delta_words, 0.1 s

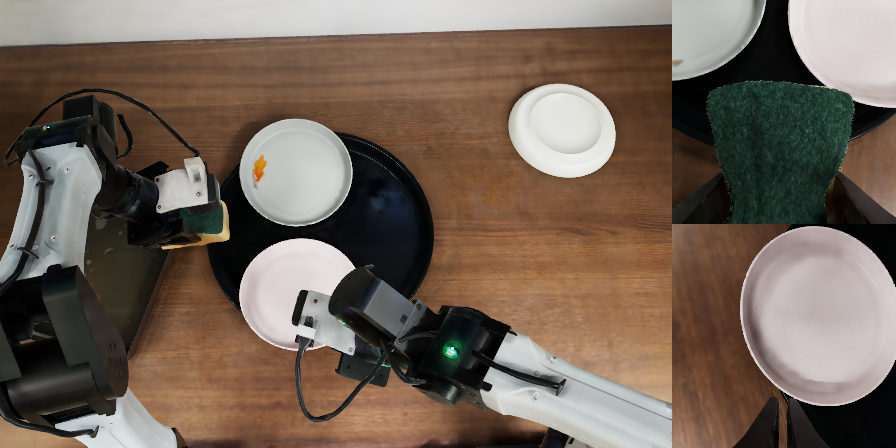R 0 764 155, -46 85 26, 26 -15 95, 6. L -210 781 314, 47 88 4, 18 -5 -98, 49. Camera 905, 0 93 37, 100 0 0

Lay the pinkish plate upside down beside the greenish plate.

R left 5 down 7 near 2 tipaway 1 ccw 3 tipright 4 open 9 L left 9 down 2 away 8 tipaway 1 ccw 1 close 4
